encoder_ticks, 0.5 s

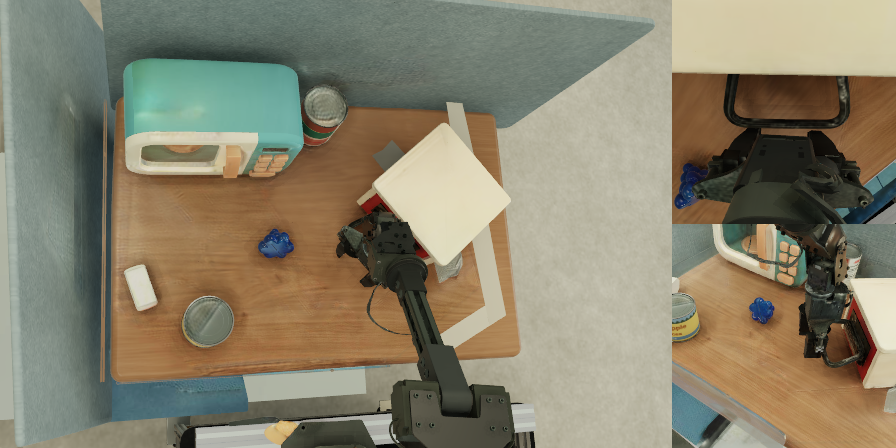R joints -4 17 26 -4 48 46, 293 -27 39, -2 -1 -100, -74 -68 2, 42. Camera 138 258 932, 22 -27 -94, -1 -96 27
2000,2238,2339,2001,2599,2571,42

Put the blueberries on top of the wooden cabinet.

2127,2198,2283,2009,2687,2645,51
